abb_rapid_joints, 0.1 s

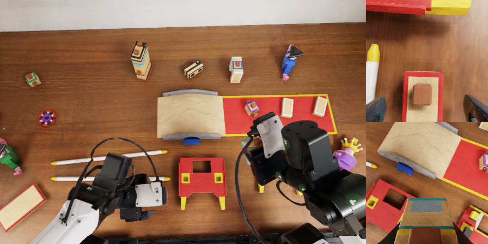R joints 23 49 47 -49 -4 0, 223 -138 209, 54 31 -78, 43 -90 -7, 31. L joints -21 64 18 -30 26 63, 137 118 29, 4 -49 -87, -100 -7 -1, 69. Camera 66 30 793, 36 -1 -93, -3 -100 0
T_ROB_R: MoveAbsJ [23.4,48.8,47.1,-49.4,-4.1,0.4], vmax, fine, tool0;
T_ROB_R: g_MoveTo 31.2;
T_ROB_L: MoveAbsJ [-21.0,64.0,18.4,-29.8,25.8,62.8], vmax, fine, tool0;
T_ROB_L: g_MoveTo 69.2;

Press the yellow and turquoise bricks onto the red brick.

T_ROB_R: MoveAbsJ [23.3,64.1,55.9,-53.0,-22.3,3.2], vmax, fine, tool0;
T_ROB_R: g_MoveTo 0.0;
T_ROB_L: MoveAbsJ [-14.0,60.5,20.2,-21.1,36.8,54.9], vmax, fine, tool0;
T_ROB_L: g_MoveTo 93.3;
